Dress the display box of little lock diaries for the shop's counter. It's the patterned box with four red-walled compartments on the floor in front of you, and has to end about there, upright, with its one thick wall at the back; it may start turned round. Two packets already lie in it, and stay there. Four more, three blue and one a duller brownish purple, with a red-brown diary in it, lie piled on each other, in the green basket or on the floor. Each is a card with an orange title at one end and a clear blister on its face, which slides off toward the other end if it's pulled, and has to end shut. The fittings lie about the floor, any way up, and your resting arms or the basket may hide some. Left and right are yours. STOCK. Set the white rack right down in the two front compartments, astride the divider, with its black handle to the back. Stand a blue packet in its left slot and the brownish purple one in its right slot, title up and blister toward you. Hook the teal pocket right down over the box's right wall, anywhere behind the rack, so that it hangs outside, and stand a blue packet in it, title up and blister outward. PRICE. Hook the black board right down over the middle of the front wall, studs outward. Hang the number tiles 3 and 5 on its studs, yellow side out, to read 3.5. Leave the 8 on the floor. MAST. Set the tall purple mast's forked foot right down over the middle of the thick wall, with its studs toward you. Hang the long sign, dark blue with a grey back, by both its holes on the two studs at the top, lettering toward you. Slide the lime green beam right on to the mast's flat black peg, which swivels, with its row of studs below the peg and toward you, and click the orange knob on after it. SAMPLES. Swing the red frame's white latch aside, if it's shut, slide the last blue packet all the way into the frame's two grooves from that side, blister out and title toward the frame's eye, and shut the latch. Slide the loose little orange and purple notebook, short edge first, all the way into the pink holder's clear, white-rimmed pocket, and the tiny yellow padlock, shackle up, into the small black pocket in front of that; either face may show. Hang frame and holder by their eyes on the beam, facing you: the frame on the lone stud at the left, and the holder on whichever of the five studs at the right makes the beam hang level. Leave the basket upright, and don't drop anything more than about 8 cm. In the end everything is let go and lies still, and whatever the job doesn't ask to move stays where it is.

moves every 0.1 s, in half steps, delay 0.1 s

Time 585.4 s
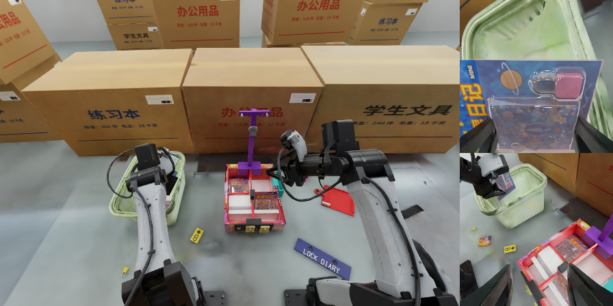C547 R525610345422554531546516588051 L431644357476578558584547472067

R419474513524454516500 L530450527537528542490
R425472513524456516500 L534450525537528542490
R443474509521466513500 L538450524537528542490
R462478504517476511500 L540446525537528542490
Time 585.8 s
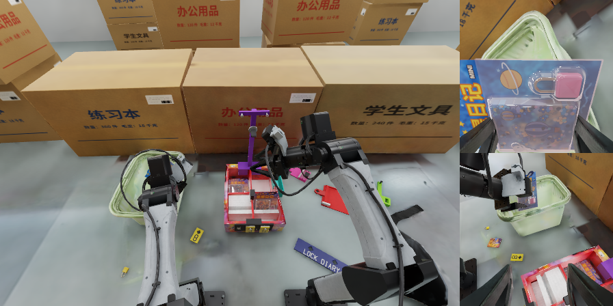C547 R513608348414548518526510596051 L441641357475566571568564464067

R479482499511484508500 L542446523535528541490
R486484497510488507500 L545446523534528542490
R490486499507490507500 L548448520534528542490
R492492497504492507500 L551448520534528540490
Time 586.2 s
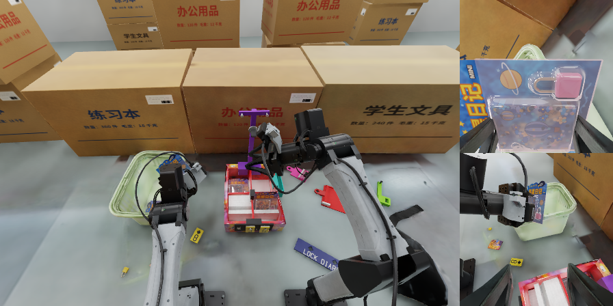C547 R511607348413546516522507597051 L452637357480553582547579461067

R493494499503494506500 L554450517534528540490
R493494499503494506500 L554446517535528538490
R496496499501496504500 L558448515535528538490
L559446514535528538490
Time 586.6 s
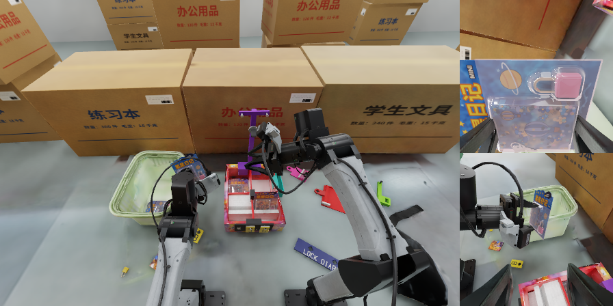C547 R511606347412545515520506598051 L464635356489542590525589462067

L564446515537528537490
L565446514537526537490
R500504503 L568448514538526535490
R500506503 L569448513538524535490
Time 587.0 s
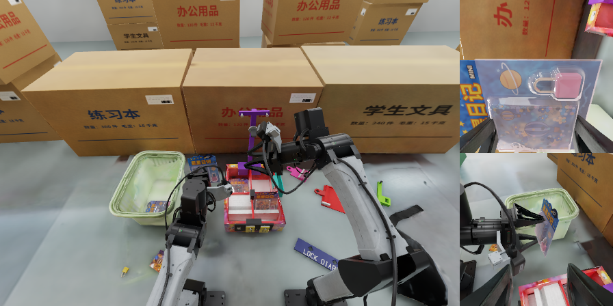C547 R510605347411544514519506598051 L478633356502531595500595469067

R501506501 L566452513535522532490
L558454513533518530490
L545460514528514525490
L535466516525508520490
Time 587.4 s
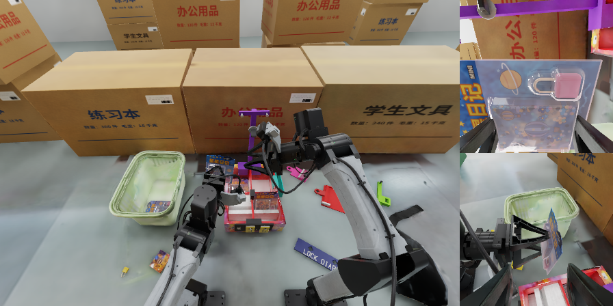C547 R510606347411544514519506598051 L491631355513522597480596481066

L528472517521506516490
L523474517520504511490
L517474517517502508490
L516474516517500506490
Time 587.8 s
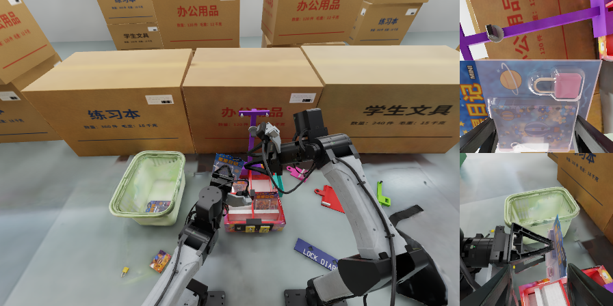C547 R510606347411544514519507598051 L496630355517519597471595487066

L514476514516500504490
L513478516514500503490
L511480514514500503490
L509482514513498501490
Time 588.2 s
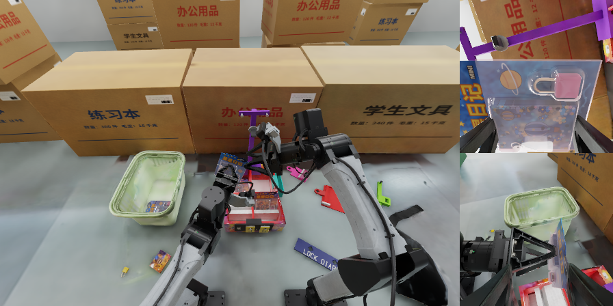C547 R510606347411544514519507598051 L499630355519517597466594490066

L506482514511498500490
L503480514511496497490
L500480514510496496490
L499480513510496496490
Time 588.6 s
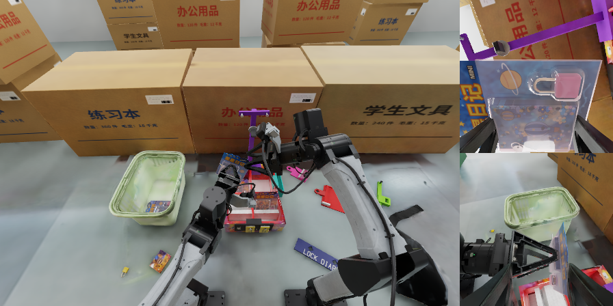C547 R510606347411544514519507598051 L500630355520516597464593492066

L497482511508494494490
L496482513508494494490
L496482513508494494490
L497482511508496494490
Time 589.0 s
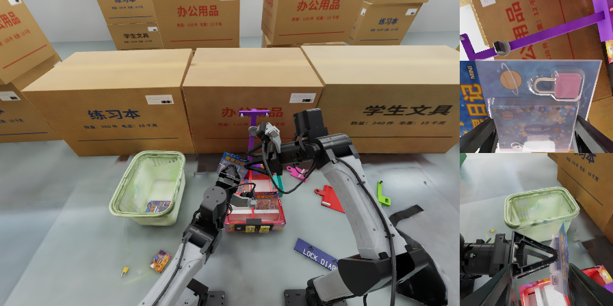C547 R510606347411544514519507598051 L500630356519516597464593492066

L497482508507498496490
L497486503506498494490
L497490503
L499494501
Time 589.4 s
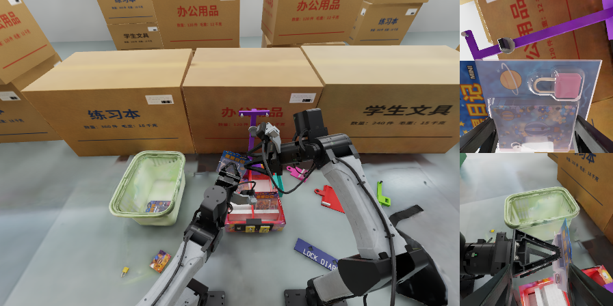C547 R510606347411544514519507598051 L500627357519512598466594495066

hold
hold
hold
R504500510
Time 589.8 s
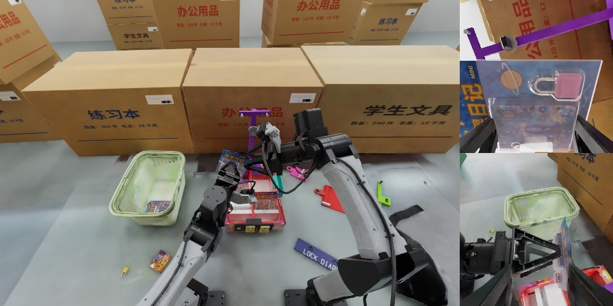C547 R510606347411544514519507598051 L500627357519512598467594495066

R509500523499502499500
R510500538501502499500
R511500551503504500500
R504506561504504499500
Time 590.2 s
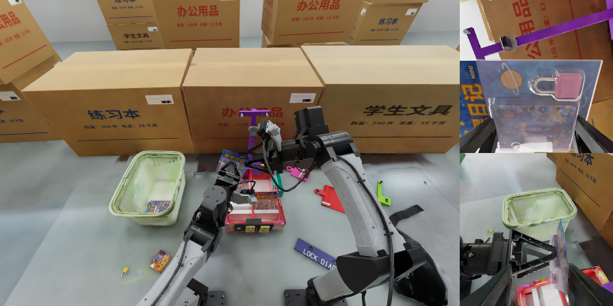C547 R511605351412544516520504598051 L500627357519512598467594495066

R494506562507504499500
R475510548506502500500
R462518533503502500500
R468516521
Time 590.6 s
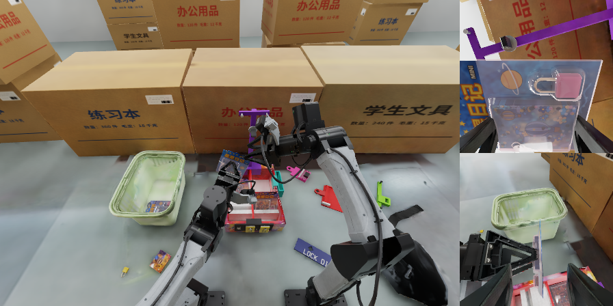C547 R510607357412544518521502598051 L500627357519512598467594495066

R466520517496500501500
R470514518
R469516517496502501490
R469518517496502501490
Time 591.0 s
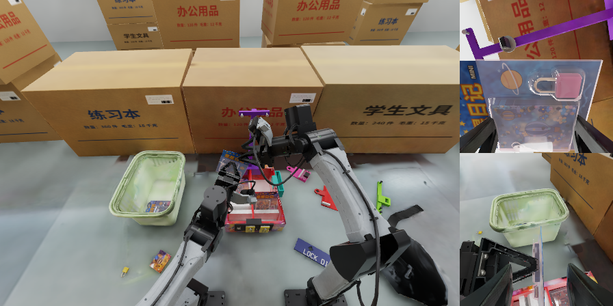C547 R505609357412544517520503598046 L500628357519512597467594494066

R475518517496502501494
R483514517
R482512516497502500487
R480512514497502500488
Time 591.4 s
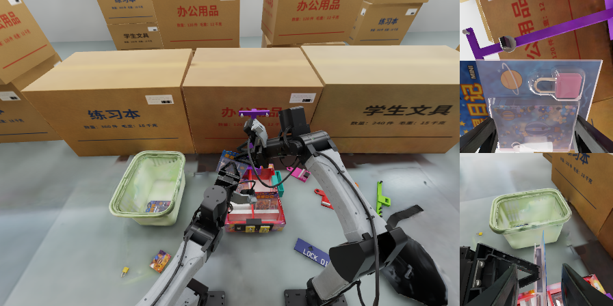C547 R503610357412544517520503598035 L500627357519512597467594495066

R476516513494500500494
R477520514
R483518517
R487518518
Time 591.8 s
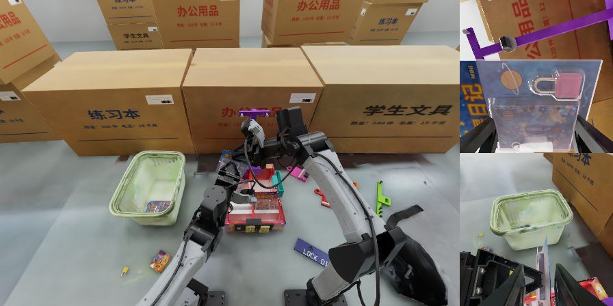C547 R500610357412544516520503598029 L500627357519512597467594495066

R489518517
R490516516
R490516516
R492516514
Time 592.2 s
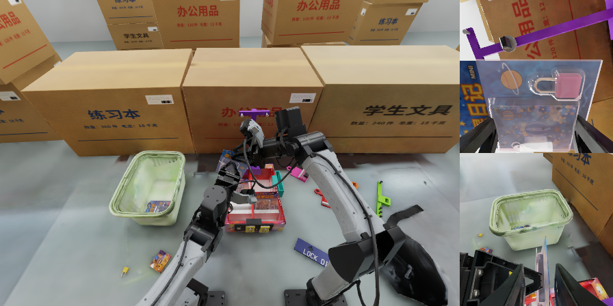C547 R500611357412544516520504598029 L500627357519512597467594495067

R493514513
R496508507
R497502503
hold
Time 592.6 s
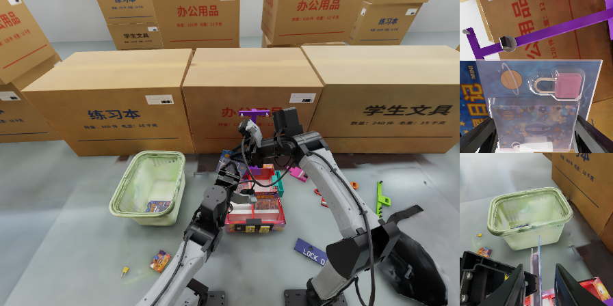C547 R499612359412545516520506598029 L500627357519512597467594495067

R500500500500500500471
R500500500500500500471
R500500500500500500489
hold
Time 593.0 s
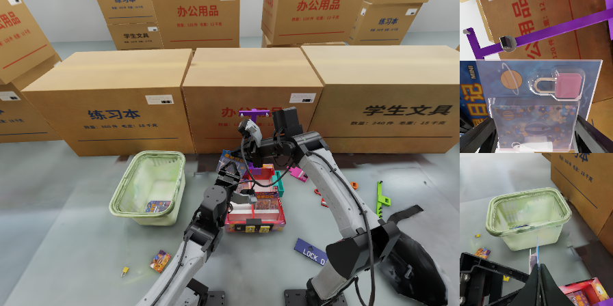C547 R499612360412545516521505598001 L500627357519512597467594495067

hold
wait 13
L497508500497498503515
L494514500493498504515
L491512483496498504511
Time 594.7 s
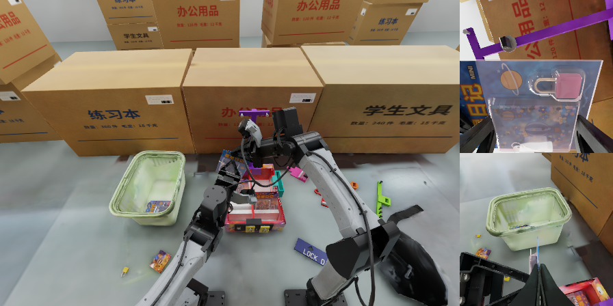C547 R499612359412545516520506598001 L500627357519512597467594495080

L489510463496498504500
L487508451
L489512449497500503500
R501500504 L493524459494500503500
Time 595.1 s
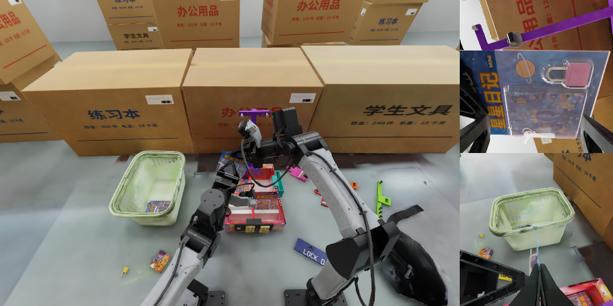C547 R499612359412544515520507598001 L498623351519509598468595498080

R503500506 L494538477492498506500
R501500504 L496542482489498506500
R501500504 L494542483489498506500
R501500504 L494536477490498504500
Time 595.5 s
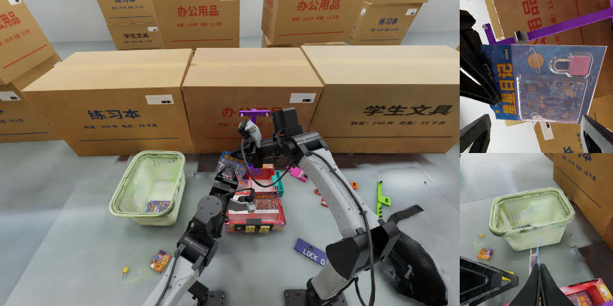C547 R499613359412544515520507598001 L498623348519509598468595497080

R501500504 L494532477492500506500
R501498504 L496534482492500506500
R501498504 L496536487490500504500
R503498503 L499536487492500506500
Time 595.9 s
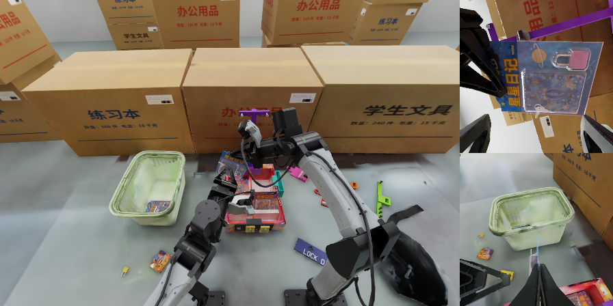C547 R499613359412545515520507598001 L497622345519508598468595498080

R503496503 L500536489492500506500
R501496501 L500534492493500504500
L499534496493498504500
L499536496492498506500
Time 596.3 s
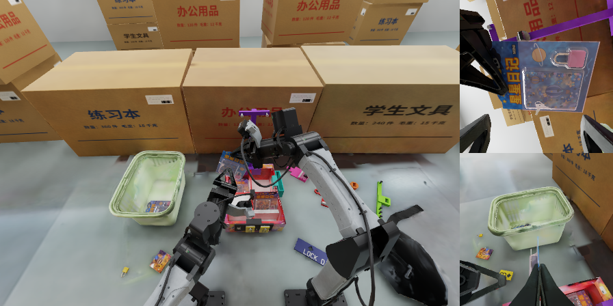C547 R499613359412545515520507598001 L497622344519508598468595498080

L500534497493500504500
L500534497493500504500
L500528497493500504500
L500516497
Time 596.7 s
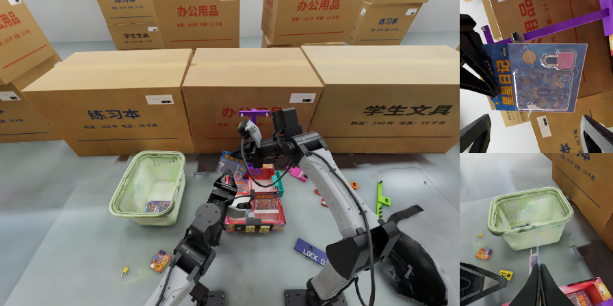C547 R499613359412545515520506598001 L497626344519511598466594495080

L500504497
hold
hold
R503528494494504492499 L486512500494494492500
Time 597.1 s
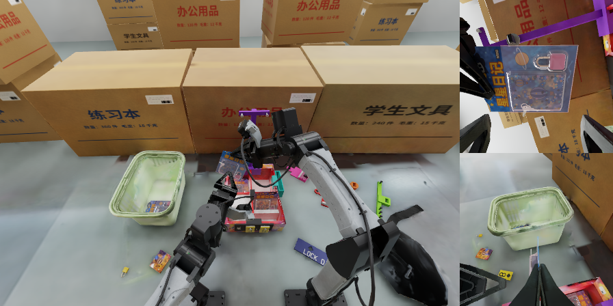C547 R499613359412545515520506598001 L497626344518512598466594495080

R504558490486508483499 L470522501487488484500
R506582486482510476499 L459530501483484477500
R510592484480510472499 L456528501483480475500
R514592486482512470499 L458526500483480472500
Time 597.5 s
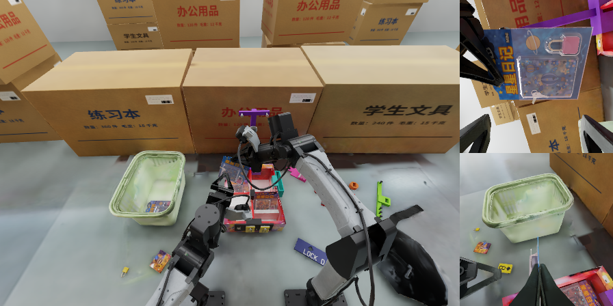C547 R499623359417554515525511596001 L492629344514516598474596488080

R517594489484512470499 L460524500484482470500
R514572489487510476499 L467516501487484476500
R514572489489508477499 L463514500487484473507
R516574490490508479499 L462512499486482469507
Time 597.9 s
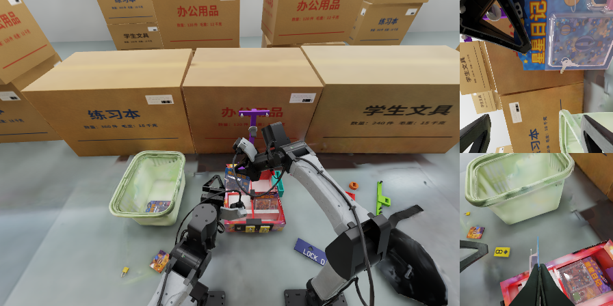C547 R500636359425564515531514594001 L487633344508522597486597479083

R516574490489506480499 L460506500489482469500
R511564489491504486499 L460502497489480463500
R504550487497502492499 L456496496487478459500
R501536487 L452490494487474453505
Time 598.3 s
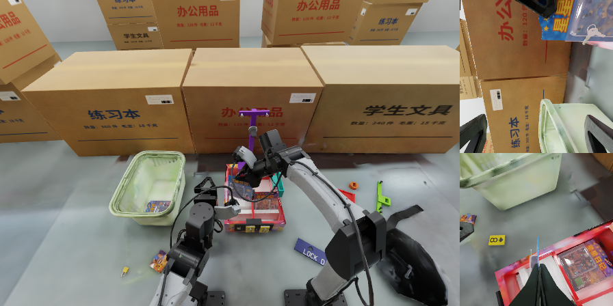C547 R502647358431571514535516592001 L479637344500530595502595470087

R500516489 L452488492487474451505
R500492494 L456490490487474451505
R500490494 L458494489486474452500
R501492490 L460494489484472451500
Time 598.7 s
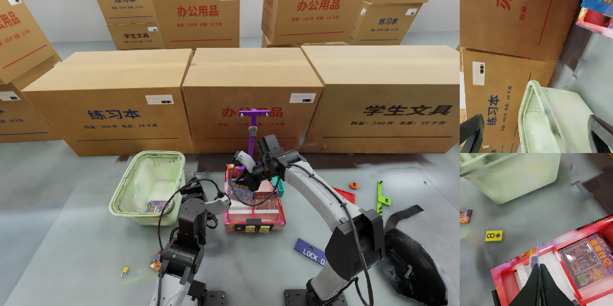C547 R502650358432572513535516592001 L469636342491536593528590467094

R501494490 L462494490484472451500
R500496492 L463498492484472451500
L465500490484472451500
R500504497 L467500487483470452500
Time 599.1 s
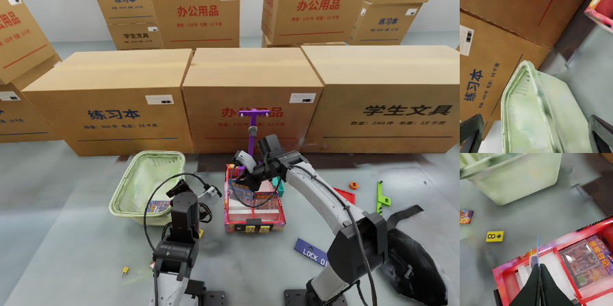C547 R502648357432572514535515592001 L461636341484546588552579468094

R501504499 L469496489483470452500
R501504499 L470496487484470453500
L470500487484468453500
L473500484484468453500
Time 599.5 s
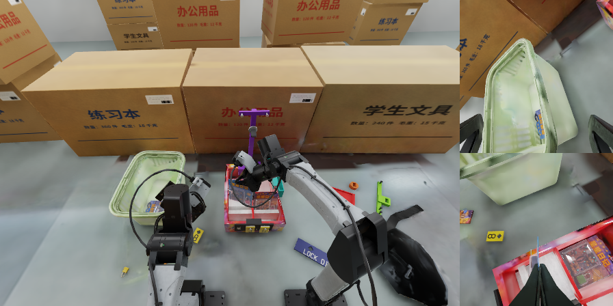C547 R502649357432572514535515592001 L453636339480556580572564473094

L475498486484468453500
L475498483484466453500
L477498483484466453500
L479500482486466455500
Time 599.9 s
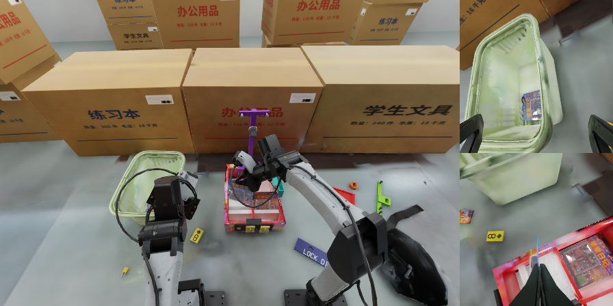C547 R502649357432572514535515592001 L447637337478567571587546484094

L479500482484464456500
L480502483484464456500
L482500482484464456500
L480498483486462458500
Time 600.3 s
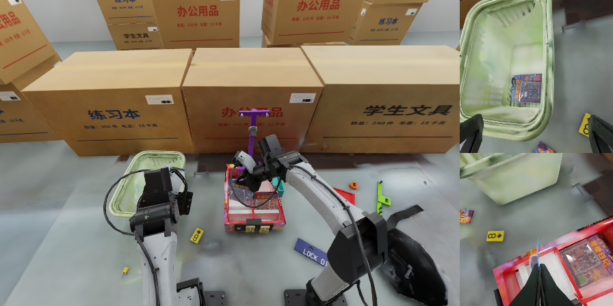C547 R502649357432572514535515592001 L442638335479576561596527499094

L480500483484462459500
L484500484486464460500
L486502486487466465500
L491502486489472469500
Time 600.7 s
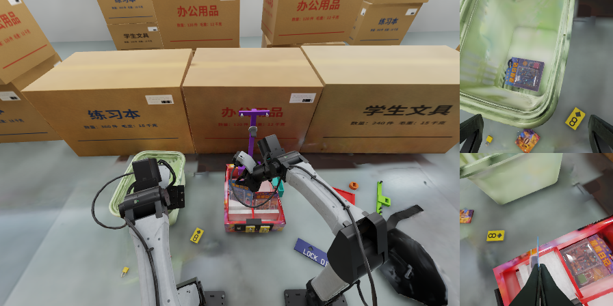C547 R502649357432572514535515592001 L437639333481584551598512517094

L491500489490476473500
L492498492493476476500
L489498494493476479500
L490498496494480480500
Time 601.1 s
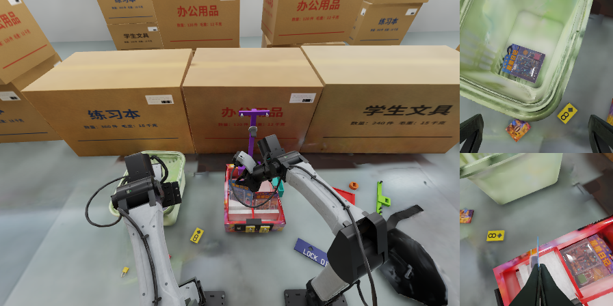C547 R502649357432572514535515592001 L435640331484587546596503529094

L494498497496486484500
L499496496497492489500
L503496497500496492500
L501494499500498494500
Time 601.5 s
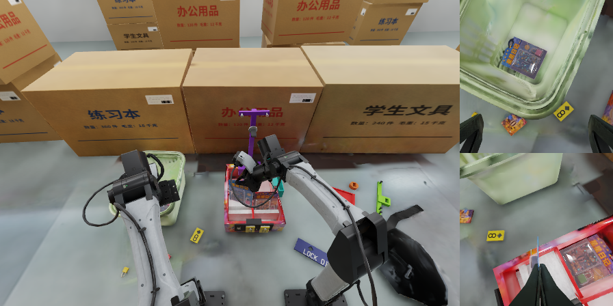C547 R502649357432572514535515592001 L434640330485589543594500534094

L500496500
L500496500
hold
hold
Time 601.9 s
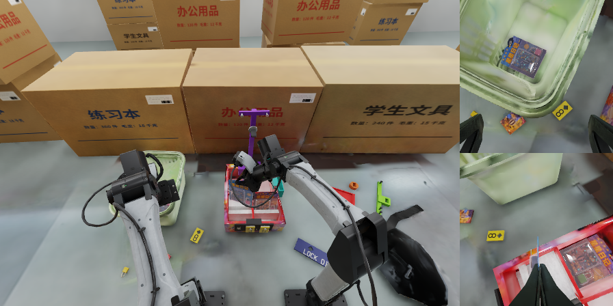C547 R502649357432572514535515592001 L434640330486589543594498534094

hold
hold
hold
hold
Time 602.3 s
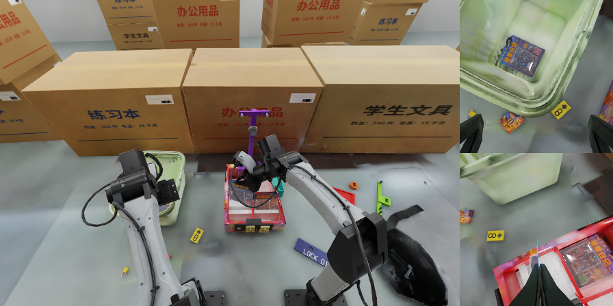C547 R502649356432572514535516592001 L435640330487589543594498534094

R499506501
R499510504503500503499
R499516501
R497516503
R496506504506500503499
R494498506507500504499
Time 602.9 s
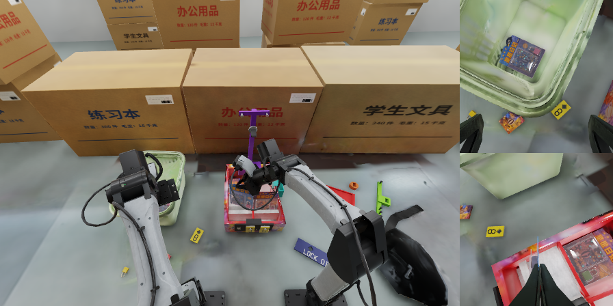C547 R503655355433573512535518592001 L435640330487589543594498534094

R494492508508500506499
R496496504507500504499
R497498503507500504499
R496496501506500503499
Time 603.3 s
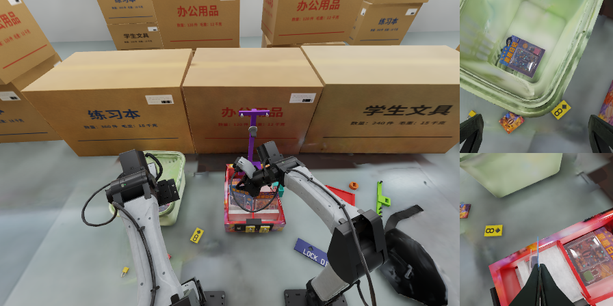C547 R503656355433573512535518592001 L435640330487589543594498534094

R496496501506498503499
R497496503
R497496503
R497496503
R497496503
R497496503
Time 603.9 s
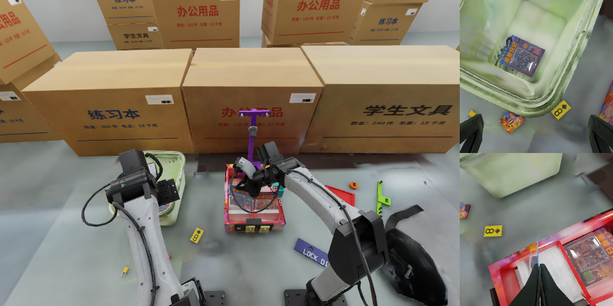C547 R503656355432573512535517592001 L435640330487589543594498534094

R497496503
R497496500
R499496501
R500496500
